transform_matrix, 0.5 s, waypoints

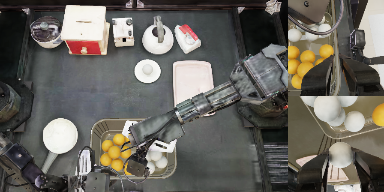R -130 -63 95, 19 -23 -96, 40 91 -14, 31. L -258 64 127, 6 -71 -71, -100 1 -9, 7. Camera -294 -12 867, 35 -2 -93, -3 -100 1
right matrix: -0.899 0.397 0.187 -0.130 0.354 0.907 -0.227 -0.063 -0.260 -0.138 -0.956 0.095; gripper: 0.031
left matrix: -0.073 -0.996 0.058 -0.258 -0.709 0.011 -0.706 0.064 0.702 -0.092 -0.706 0.127; gripper: 0.007

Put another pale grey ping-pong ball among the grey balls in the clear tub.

right matrix: -0.901 0.391 0.189 -0.130 0.350 0.912 -0.214 -0.065 -0.256 -0.127 -0.958 0.066; gripper: 0.012
left matrix: -0.066 -0.996 0.064 -0.258 -0.709 0.001 -0.705 0.064 0.702 -0.092 -0.706 0.127; gripper: 0.000
